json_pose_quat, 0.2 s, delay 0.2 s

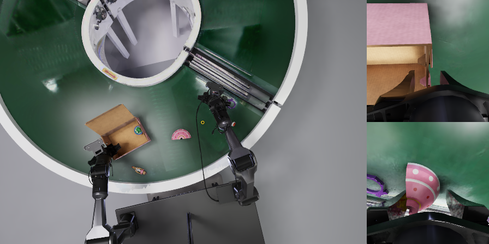R 508 -288 23, 28 -14 -95, 46 89 0, 67. L 397 282 89, 46 17 -87, -26 97 5, 36. Camera 380 -85 1189, 4 -2 -100, -26 -97 1
{"right": {"position": [0.508, -0.288, 0.023], "rotation": [0.154, 0.234, 0.959, -0.035], "gripper": 0.067}, "left": {"position": [0.397, 0.282, 0.089], "rotation": [0.245, -0.119, 0.961, 0.056], "gripper": 0.036}}

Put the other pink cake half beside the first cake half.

{"right": {"position": [0.506, -0.288, 0.016], "rotation": [0.147, 0.235, 0.960, -0.038], "gripper": 0.068}, "left": {"position": [0.396, 0.282, 0.089], "rotation": [0.245, -0.118, 0.961, 0.056]}}
